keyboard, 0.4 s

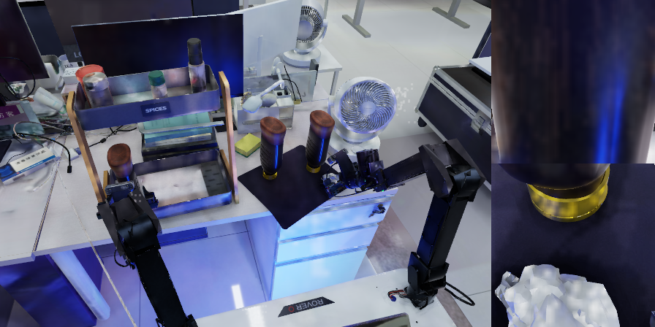R 298 843 807, -45 65 61, 81 0 59, 87. L -355 765 681, -28 5 96, 96 -1 28, 87. Camera 867, 0 69 73, 100 0 0

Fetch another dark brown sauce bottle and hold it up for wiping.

R> d20 r45 s31 i3 e2 j1 L> d15 r29 s51
